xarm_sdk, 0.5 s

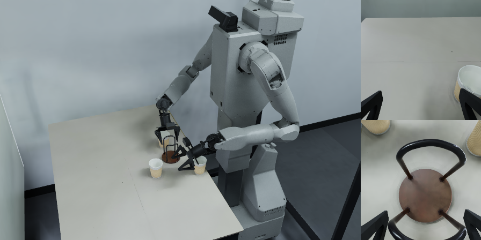R 409 -4 94, 1 58 -82, 100 0 1, 88. L 452 251 157, 93 2 -36, 1 -100 -2, 89. Camera 882 1502 1317, -28 -78 -56, -94 34 0
right.set_servo_cartesian([408.6, -3.9, 94.2, 179.5, -35.1, 90.2])
right.set_gripper_position(831)
left.set_servo_cartesian([452.4, 250.8, 157.5, -177.2, -69.0, -1.7])
left.set_gripper_position(839)

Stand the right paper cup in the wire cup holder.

right.set_servo_cartesian([413.3, -84.1, 141.8, 179.3, -34.9, 87.5])
right.set_gripper_position(850)
left.set_servo_cartesian([451.4, 248.1, 156.5, -177.2, -69.0, -1.8])
